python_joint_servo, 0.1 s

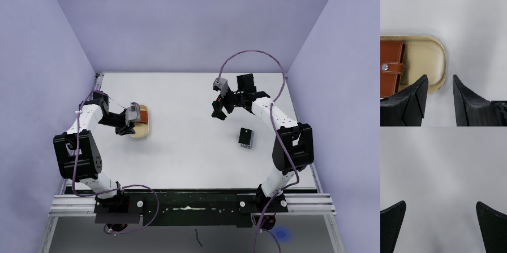R joints 13 101 77 -26 -36 -34, 407 -121 151, 37 70 -61, 88 -48 -1, 85. L joints 11 95 67 -58 45 92, 317 266 110, 18 -69 -70, -98 -16 -10, 29. Camera -164 13 953, 50 -1 -86, 0 -100 1
right.servo_j([0.221, 1.754, 1.337, -0.447, -0.637, -0.592])
right.gripper.move(0.085)
left.servo_j([0.188, 1.656, 1.175, -1.014, 0.787, 1.598])
left.gripper.move(0.029)

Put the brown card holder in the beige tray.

finish()
